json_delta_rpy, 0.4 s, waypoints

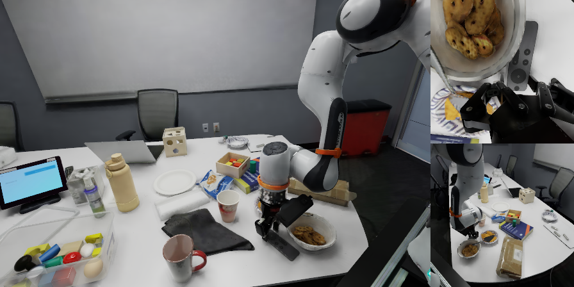R 380 159 12, 0 -1 -100, -6 100 -1, 56. Camera 18 590 630, 77 -48 -42, -56 -83 -7

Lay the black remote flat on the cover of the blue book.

{"arm": {"position": {"x": 0.8, "y": 2.1, "z": -0.7}, "rotation": {"roll": 0.3, "pitch": -0.5, "yaw": -1.8}, "grip": 0.65}}
